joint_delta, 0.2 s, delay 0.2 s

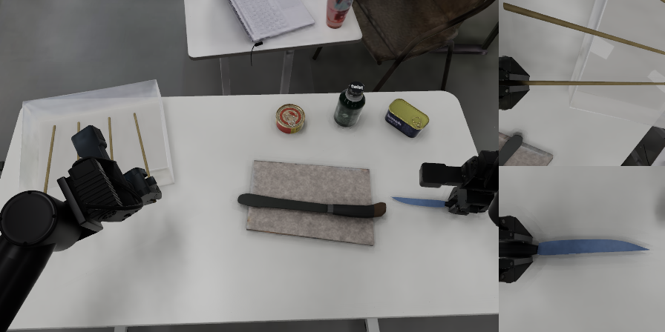R joints -40 -42 45 -45 31 5 65, 492 -498 18, 7 -9 -99, 98 -17 8, 20. L joints -20 36 -26 -99 122 34 74, 483 188 128, 35 -18 -92, 42 -85 32, 6. Camera 145 -1 873, 47 -2 -88, -2 -100 0

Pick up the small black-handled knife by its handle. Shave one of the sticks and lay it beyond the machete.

R513484489456496531519480 L501500500500500500500494
